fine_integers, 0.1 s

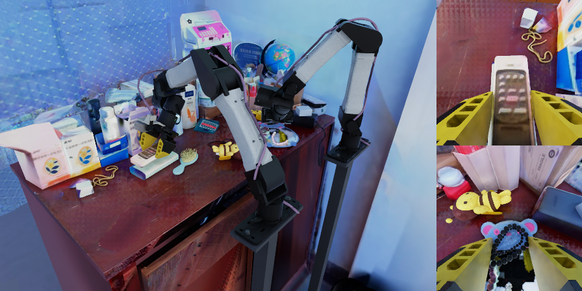R 285 -188 39, 52 -50 -69, -71 -70 -3, 54. L 410 301 55, -5 66 -75, 99 12 4, 53. Camera -322 770 564, 60 -63 -50, -73 -69 0
28537,-18828,3914,24452,-10477,10618,5379,41047,30094,5499,-16771,-19169,-6732,5283

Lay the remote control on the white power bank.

27670,-19135,2294,24537,-10078,9947,4318,40617,30008,4104,-16838,-18766,-6398,4158
